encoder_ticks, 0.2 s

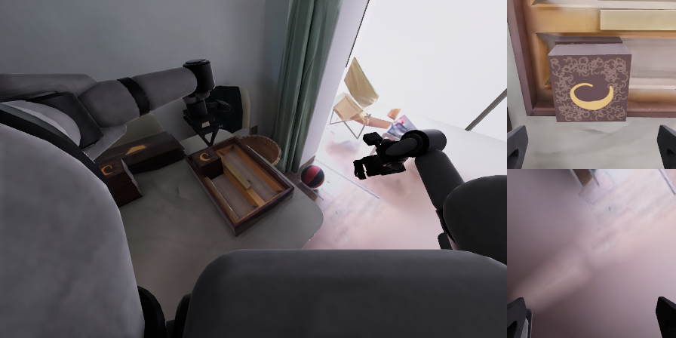R joints 1 42 15 -127 53 89 19, 491 -358 89, 45 -16 -88, 7 -97 22, 89. L joints -66 39 -54 -86 -8 71 -81, 567 238 186, 1 0 -100, -80 -60 -1, 88. Torso joints 564. Base. Camera 61 62 543, 70 0 -72, 0 -100 0
2058,2526,2223,605,2647,3065,2266,89,1299,2493,1430,1069,1956,2855,1125,88,564,0,0,2048

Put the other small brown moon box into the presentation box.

done
